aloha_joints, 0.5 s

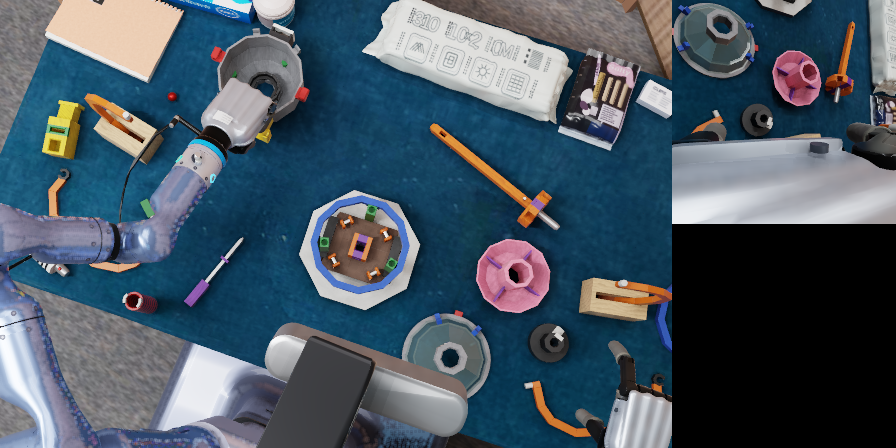R joints 1 -55 2 -107 -92 89 3, 308 -385 234, 39 51 -76, 89 2 46, 99, tips -22 47 137, -29 165 135, -29 84 76, -47 87 73, -63 88 64. L joints -57 -70 -17 -100 13 49 55, 498 222 143, -6 -32 -94, 99 -17 -1, 14, tips 31 90 131, 37 124 129, 36 85 76, 53 87 71, 71 91 66. Camera 214 -22 1363, 16 6 -99, 35 -94 0
[-0.987, -1.214, -0.292, -1.742, 0.234, 0.857, 0.956, 0.14, 0.031, 0.090, 0.131, 0.037, 0.124, 0.129, 0.036, 0.085, 0.076, 0.053, 0.087, 0.071, 0.071, 0.091, 0.066, 0.019, -0.961, 0.029, -1.865, -1.607, 1.560, 0.050, 1.00, -0.022, 0.047, 0.137, -0.029, 0.165, 0.135, -0.029, 0.084, 0.076, -0.047, 0.087, 0.073, -0.063, 0.088, 0.064]

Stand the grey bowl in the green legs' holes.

[-0.990, -1.346, -0.256, -1.399, 0.245, 0.742, 0.932, 0.21, 0.031, 0.091, 0.130, 0.037, 0.124, 0.129, 0.036, 0.085, 0.076, 0.053, 0.087, 0.071, 0.071, 0.091, 0.066, 0.019, -0.961, 0.029, -1.865, -1.607, 1.560, 0.050, 1.00, -0.022, 0.047, 0.137, -0.029, 0.165, 0.135, -0.029, 0.084, 0.076, -0.047, 0.087, 0.073, -0.063, 0.088, 0.064]
